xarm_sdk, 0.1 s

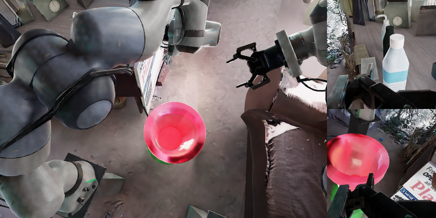R 529 -120 485, -47 74 -48, 66 66 36, 88. L 632 294 458, 6 95 -30, 100 -7 -1, 88. Camera 124 -16 1041, 34 13 -93, 35 -94 0
right.set_servo_cartesian([528.7, -119.5, 485.2, 143.2, -53.1, 165.7])
right.set_gripper_position(850)
left.set_servo_cartesian([631.8, 293.7, 458.2, -178.0, -72.6, 84.3])
left.set_gripper_position(850)

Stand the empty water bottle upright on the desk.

right.set_servo_cartesian([530.2, -119.5, 486.1, 143.1, -53.0, 165.8])
